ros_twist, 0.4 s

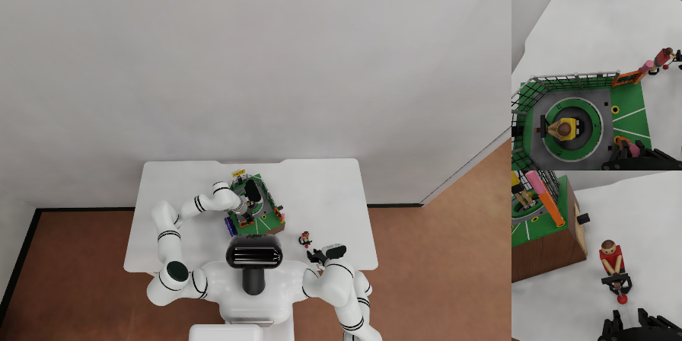R 192 -258 48, 54 38 -75, 30 -92 -25, 29. L 317 22 210, 10 -26 -96, -93 -36 0, 14. Camera -129 -25 1441, 48 2 -88, -1 -100 -2

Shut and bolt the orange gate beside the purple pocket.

right_twist: {linear: {x: 0.000, y: 0.000, z: 0.000}, angular: {x: 0.00, y: 0.00, z: 0.00}}
right_gripper: {position: 0.029}
left_twist: {linear: {x: 0.003, y: 0.000, z: -0.008}, angular: {x: 0.00, y: 0.00, z: 0.00}}
left_gripper: {position: 0.004}
